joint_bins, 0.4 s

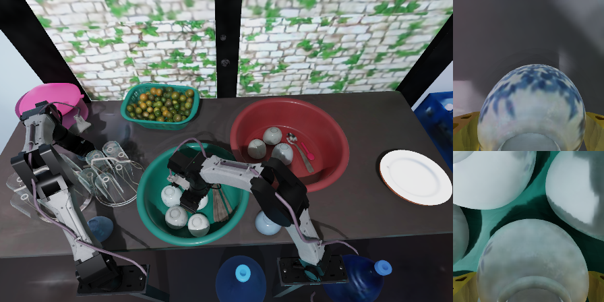R joints 55 122 92 -51 0 -5, 251 53 39, 8 15 -99, 87 -50 0, 77. L joints 26 143 133 -72 9 53, 474 516 51, 19 -8 -98, -45 -89 -1, 71. Camera -125 -46 865, 57 -1 -82, -4 -100 -1

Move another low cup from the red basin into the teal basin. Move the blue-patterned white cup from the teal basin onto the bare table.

128 127 126 129 128 128 97 128 126 124 130 127 128 82
